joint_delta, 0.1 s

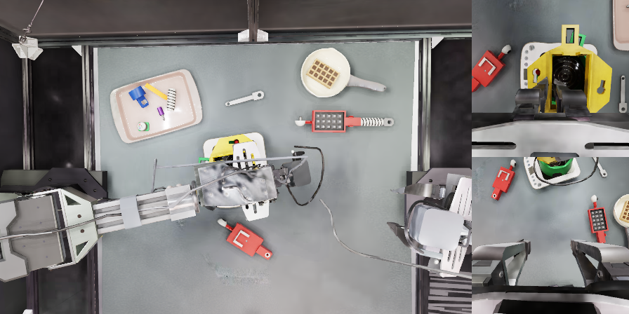R joints -8 -48 45 -1 62 2, 42 -254 234, 8 50 -86, 99 -17 -1, 53. L joints 11 31 -18 -1 90 -3, 81 25 126, -7 24 -97, 98 19 -3, 4. Camera 149 -1 773, -3 6 -100, 0 -100 -6

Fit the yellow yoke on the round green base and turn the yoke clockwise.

R496499498502499496502 L499501502500498498496
